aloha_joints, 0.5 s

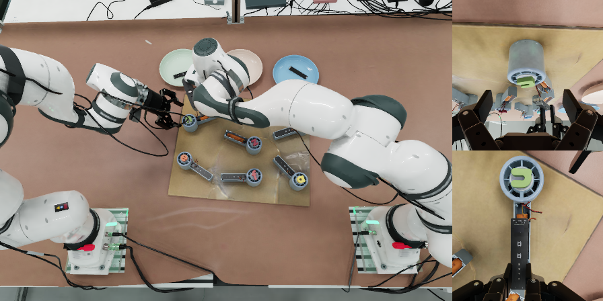R joints 65 54 -19 -65 14 116 -63, 454 89 88, 0 0 -100, 94 35 0, 20. L joints 16 15 -41 -141 -69 149 -48, 417 222 91, -4 -64 -76, 100 -6 0, 89. Camera -68 26 1037, 34 2 -94, -1 -100 -3
[0.285, 0.259, -0.713, -2.457, -1.203, 2.596, -0.846, 1.00, 1.141, 0.945, -0.326, -1.137, 0.252, 2.032, -1.106, 0.22]

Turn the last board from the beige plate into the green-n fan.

[0.249, 0.392, -0.715, -2.412, -1.242, 2.692, -0.779, 1.00, 1.142, 0.937, -0.326, -1.148, 0.254, 2.038, -1.107, 0.00]
